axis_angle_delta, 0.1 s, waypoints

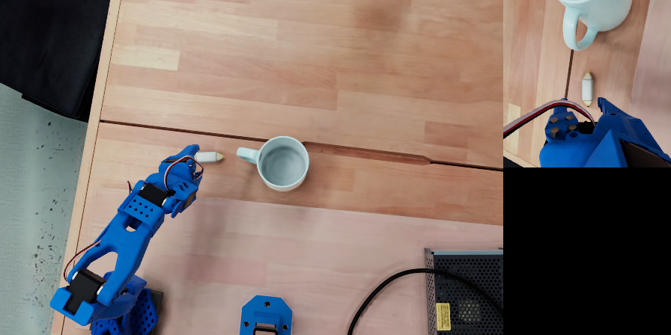R 233 -68 64, 38 -11 -92, -91 -23 -35, 36. Camera 168 -233 853, 10 10 -99, 20 -98 -8

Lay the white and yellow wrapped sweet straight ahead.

position: 0.4 -0.2 -0.2; rotation: 0.32 0.94 -0.12 1.4; gripper: 3.6
